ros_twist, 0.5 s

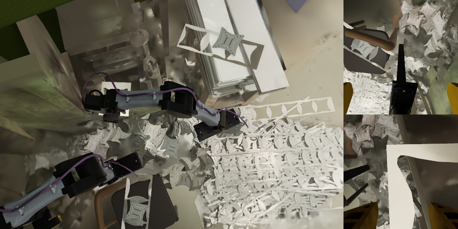R 243 173 757, 16 23 -96, 88 -47 4, 47. L -30 489 870, 0 -1 -100, 99 12 0, 93. Camera -72 17 1759, 19 -8 -98, -41 -91 0

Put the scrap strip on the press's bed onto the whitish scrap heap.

right_twist: {linear: {x: -0.001, y: 0.000, z: 0.008}, angular: {x: -0.01, y: 0.00, z: 0.00}}
right_gripper: {position: 0.009}
left_twist: {linear: {x: 0.000, y: 0.000, z: 0.000}, angular: {x: 0.00, y: 0.00, z: 0.00}}
left_gripper: {position: 0.093}
